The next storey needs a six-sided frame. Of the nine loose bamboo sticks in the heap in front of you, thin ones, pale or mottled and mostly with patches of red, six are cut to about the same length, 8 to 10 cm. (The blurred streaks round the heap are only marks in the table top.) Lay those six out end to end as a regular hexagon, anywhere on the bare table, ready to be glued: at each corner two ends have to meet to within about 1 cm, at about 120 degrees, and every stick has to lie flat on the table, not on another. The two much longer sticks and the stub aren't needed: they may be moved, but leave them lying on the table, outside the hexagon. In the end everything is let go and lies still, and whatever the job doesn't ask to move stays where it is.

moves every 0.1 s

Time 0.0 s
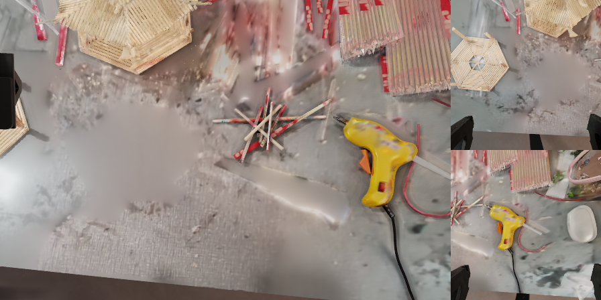C570 R569639311498590544600503497090 L434637314502588548600500496090

L507504502500500500460
L513508503500500500460
L527517506498500501460
L538522508498500501466
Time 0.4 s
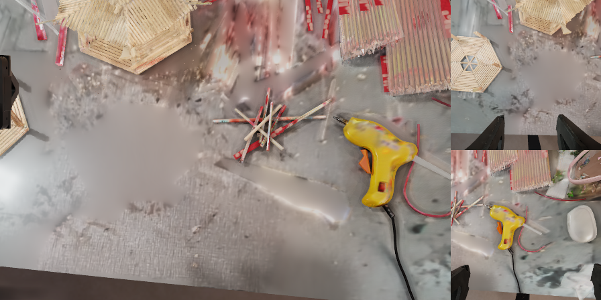C570 R569639311498590544600503497090 L440641316503589546600500493032

L549528512497498501476
L554533515496496501492
L557537519494494502500
L558541521493492502500
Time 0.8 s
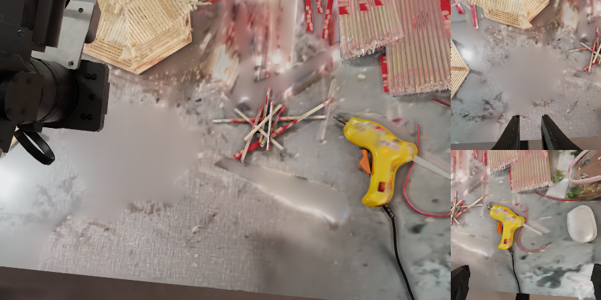C570 R569639311498590544600503497090 L461652319505592539599500487016

L557543521491492502500
L556543519491492502500
L556542519489493502500
L558538520490493502500
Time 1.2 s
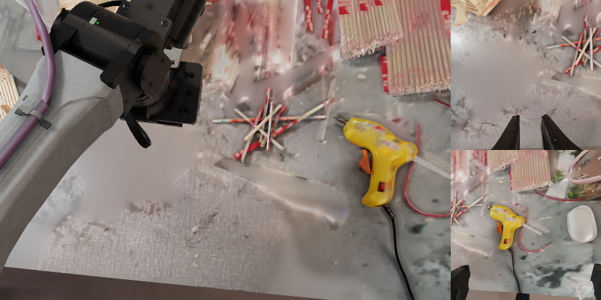C570 R569639311498590544600503497090 L482669324502597525599502488016

L559539520488494501500
L558542516485495501500
L555548511480496502500
L552553505476497502500
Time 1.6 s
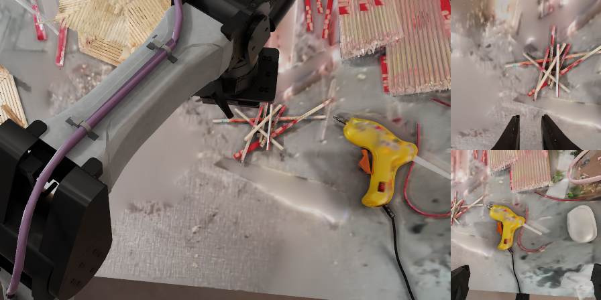C570 R569639311498590544600503497090 L503684333501599512599500489016

L538551497474498503500
L524548490473498504500
L507533483477499504500
L498521480481499504500
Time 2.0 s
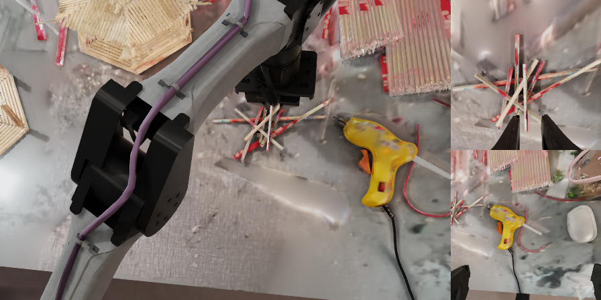C570 R569639311498590544600503497090 L514700336501600493599498489016

L492508479485499504500
L493502484490499503500
L493501487492500503500
L492503488493500504500
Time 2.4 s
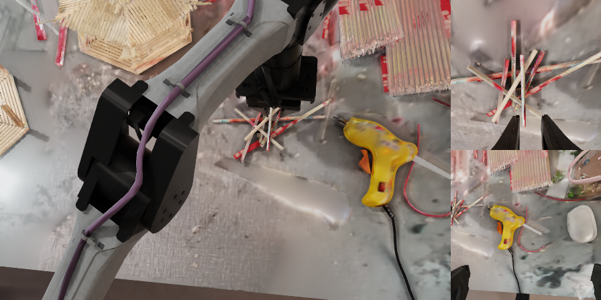C570 R569639311498590544600503497090 L514700334501599488599497490016

L491503489493500504500
L492503490494500504500
L493503491495500504500
L494502494496500503500
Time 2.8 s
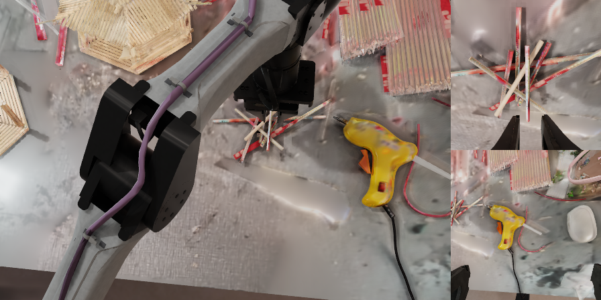C570 R569639311498590544600503497090 L513701332499599484599500490016

L496501497
L498500499
hold
hold
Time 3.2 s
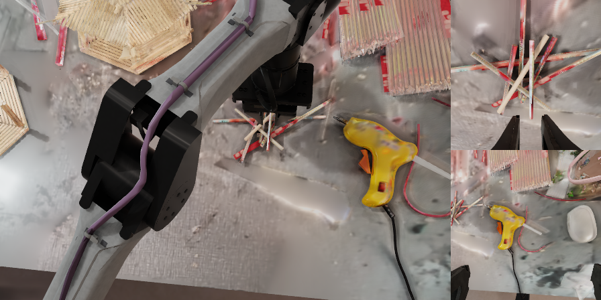C570 R569639311498590544600503497090 L512701331498598482599501490016

hold
L500505500
L501511499
L501517498501501500500
L503521499
L505518501504501498500
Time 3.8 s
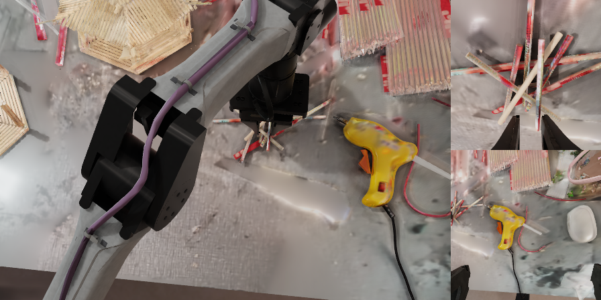C570 R569639311498590544600503497090 L510706329496598479599502490016

L507514503504501497500
L507508504505501497500
L507505504505501497500
L507505504504501497500
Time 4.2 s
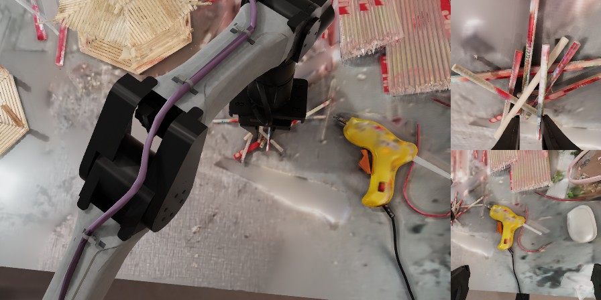C570 R569639311498590544600503497090 L510708329496598480599501490016

L506505504504501498500
L506505504504501498500
L506505504503501498500
L505505504503501498500
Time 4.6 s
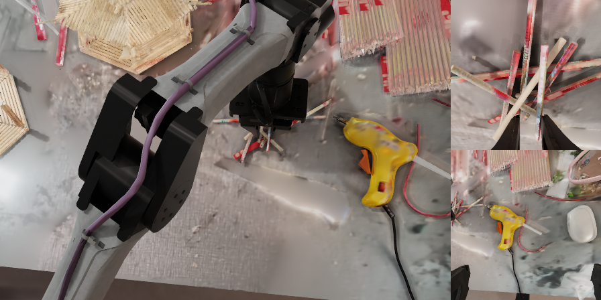C570 R569639311498590544600503497090 L511708329497598480599501489016

L505504504503501499500
L504504504503501499500
L502500503
L502500501
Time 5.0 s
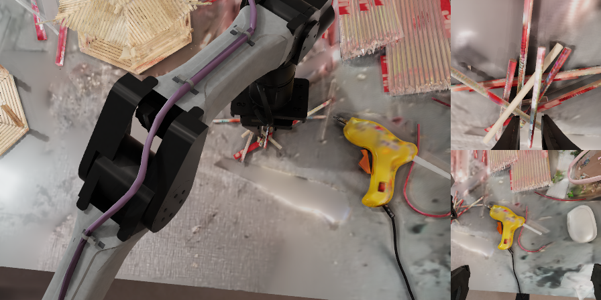C570 R569639311498590544600503497090 L511710330498598482599500489016

L501499501
hold
hold
hold
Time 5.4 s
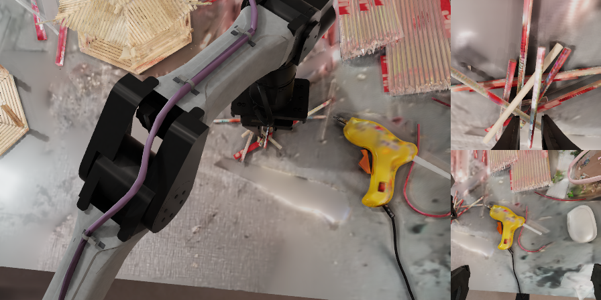C570 R569639311498590544600503497090 L511710330498598482599500489016

L501499501501500500484
L501499500501500500484
hold
L500499498
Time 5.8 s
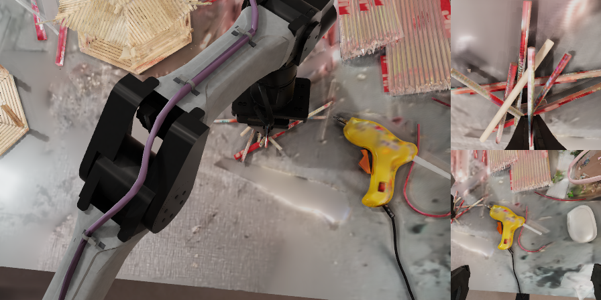C570 R569639311498590544600503497090 L512710331498599484599500489004

hold
hold
L500492498
L500484498
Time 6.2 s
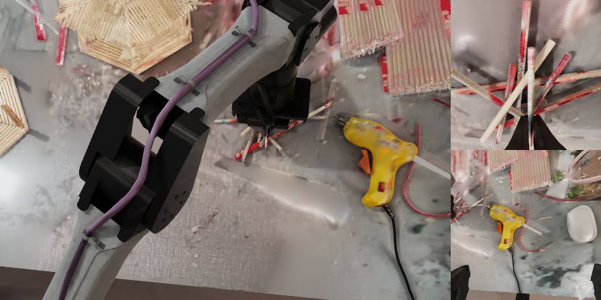C570 R569639311498590544600503497090 L512710330498599484599500489004

L500474499
L499464499
L485461488
L468464473500499500497
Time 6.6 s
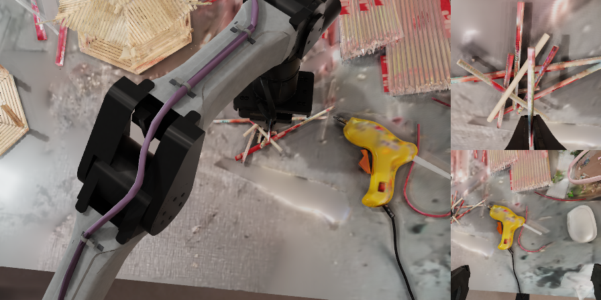C570 R569639311498590544600503497090 L511704328498599483599500488004

L443469463501499501497
L434470468505499498497
L426478481509499496497
L423486487510499496497
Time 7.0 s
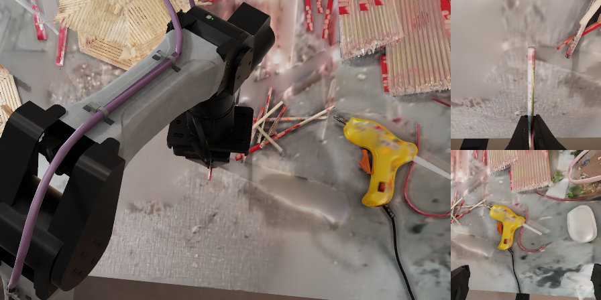C570 R569639311498590544600503497090 L488697313497598482599501490004

L423495489510501497497
L424499490509502498497
L423505493509503498497
L422510495509504499497
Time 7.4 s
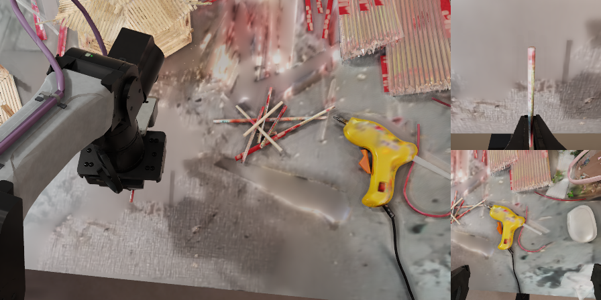C570 R569639311498590544600503497090 L462699306499599488600500494004

L436518502508505499497
L451523509508506500497
L474520515508507500497
L488517516507506499497
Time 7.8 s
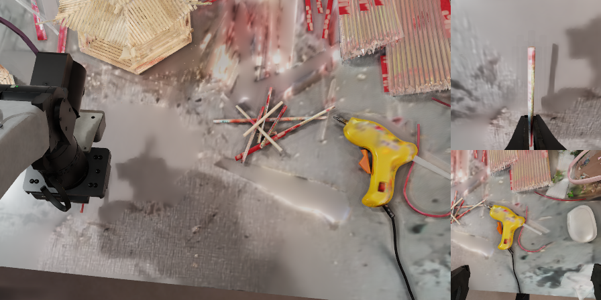C570 R569639311498590544600503497090 L446706305499600494600500492004

L496510513504504499497
L498506509502502500497
L498502505
L498501503
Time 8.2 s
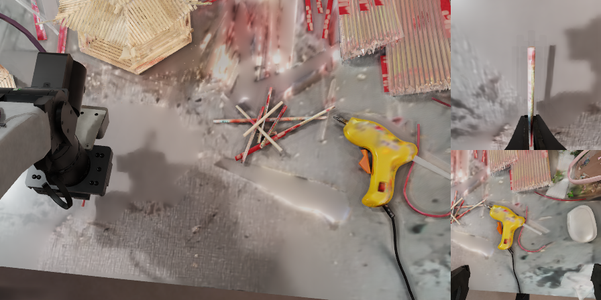C570 R569639311498590544600503497090 L446708308499600497599500489004

L498501501
L498501500
L498500500
L498499501
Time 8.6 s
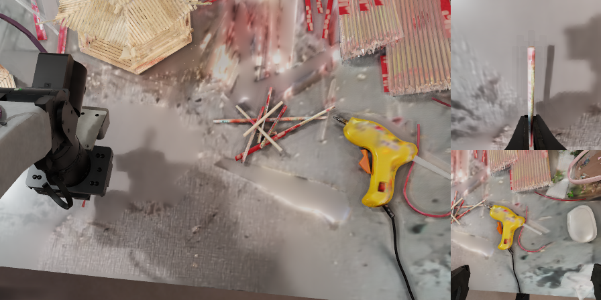C570 R569639311498590544600503497090 L446708308499600496599500488004

L498499501
L499499501
L499498501
L500498501
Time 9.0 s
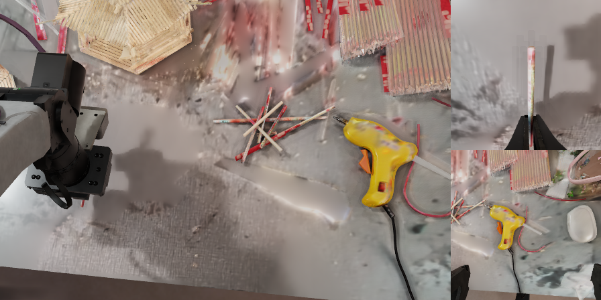C570 R569639311498590544600503497090 L446708308499600496599500489004

hold
hold
hold
hold
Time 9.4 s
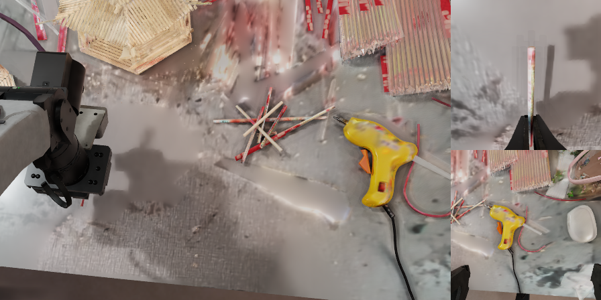C570 R569639311498590544600503497090 L446708308499600496599500489004

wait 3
L499505501501501500497
L497511500
L497515500
L498519499
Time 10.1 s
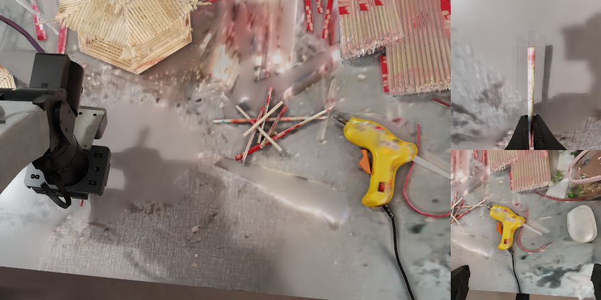C570 R569639311498590544600503497090 L445710308499600496599500489004

L499516499
L500512500
L500508500
L500507499
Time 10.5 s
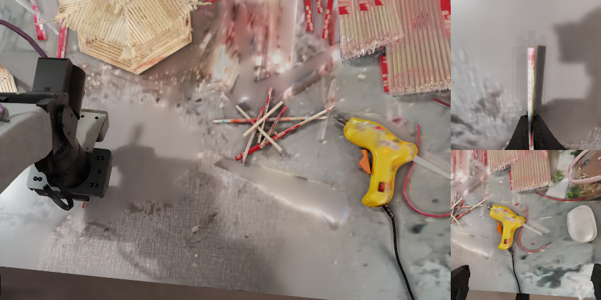C570 R569639311498590544600503497090 L445712308499600497599500488004

L500506498
L500506497
L500506497
L500506497
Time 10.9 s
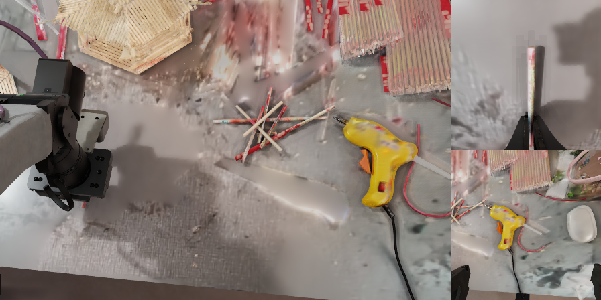C570 R569639311498590544600503497090 L445713308499600497599500488004

L500504497499501500514
L500502499500501500513
L500501500500501500510
hold
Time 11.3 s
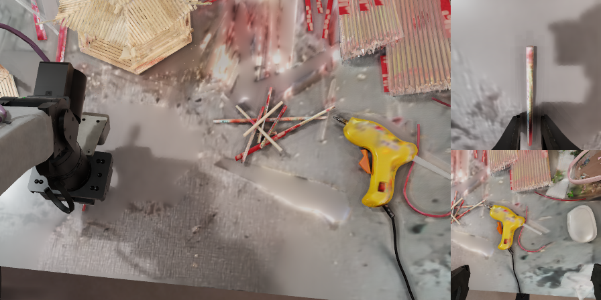C570 R569639311498590544600503497090 L445714308499600497599500487016

hold
hold
L500494500
L500489500
L500481500
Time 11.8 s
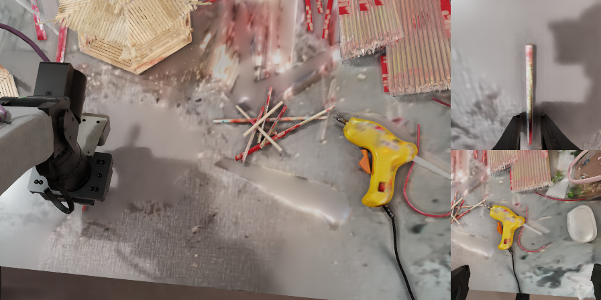C570 R569639311498590544600503497090 L445714307499600495599500487016

L500474501
L513466501501504501500
L527461499501508501500
L549465503499513502500
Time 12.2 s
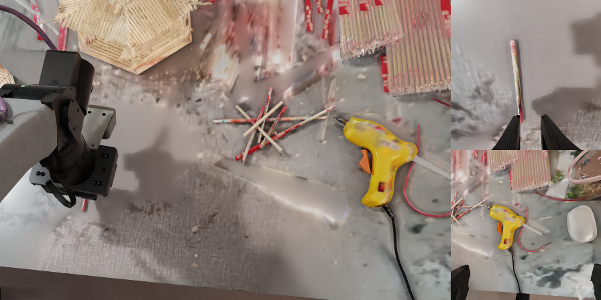C570 R569639311498590544600503497090 L450706308498600496598501481016

L565471508497514502500
L571480516495514502500
L570489518493513503500
L567494519492513504500
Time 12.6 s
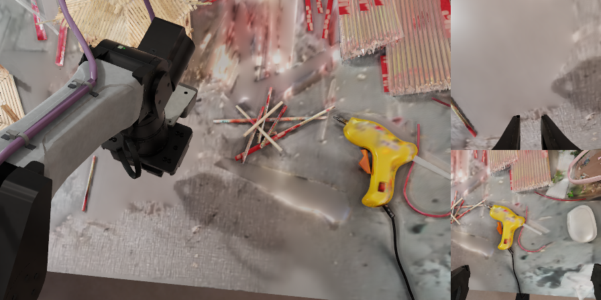C570 R569639311498590544600503497090 L474701316496600495592502461016

L566495519493514504500
L565496522493515504500
L563498524492516505500
L550501522492515505500
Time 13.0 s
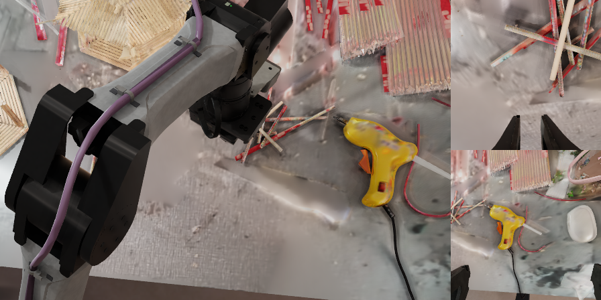C570 R569639311498590544600503497090 L498702328493600493583502445016

L537503518491515505500
L515503505491513506500
L502503498491512505500
L493500490492508505500
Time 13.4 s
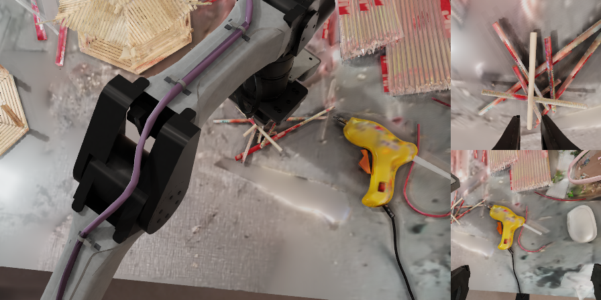C570 R569639311498590544600503497090 L507705333490599489575501434016

L494497491494505504500
L496496494497503502500
L498496496498502502500
L498497496
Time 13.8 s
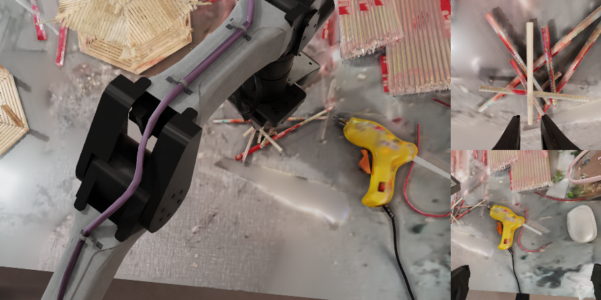C570 R569639311498590544600503497090 L506705332488598488573500432016

L498497496
L499498497
L500499498
hold
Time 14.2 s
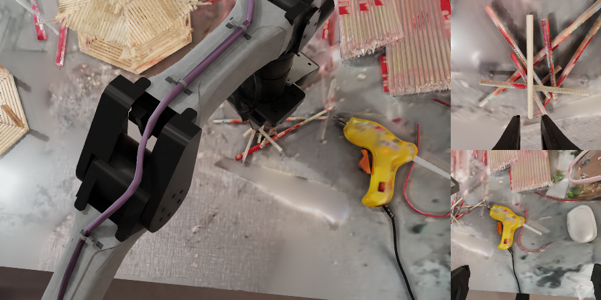C570 R569639311498590544600503497090 L505704332487598486573501432016

hold
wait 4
L500503500
L500507500
L499511499
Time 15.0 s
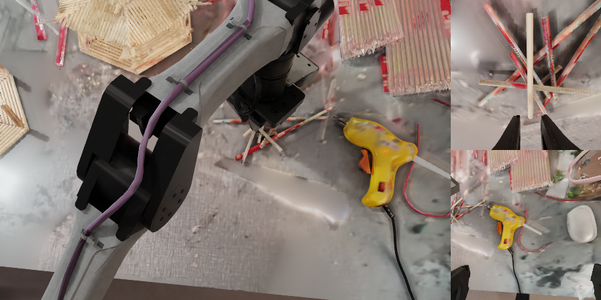C570 R569639311498590544600503497090 L505704331486598486573500432016

L499515499
L499515499
L501514501
L501510501
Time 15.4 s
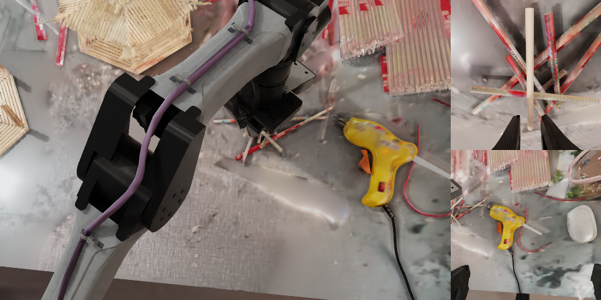C570 R569639311498590544600503497090 L504708330485598485573500432016

L501508502
L501505502
L502504502
L501503501
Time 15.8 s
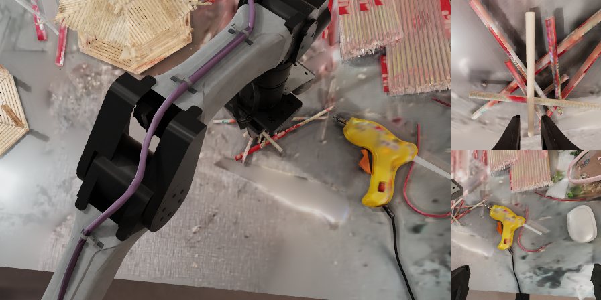C570 R569639311498590544600503497090 L504709331486598485573500432016

L501503501
L500503501
L500503500
L500503500
hold
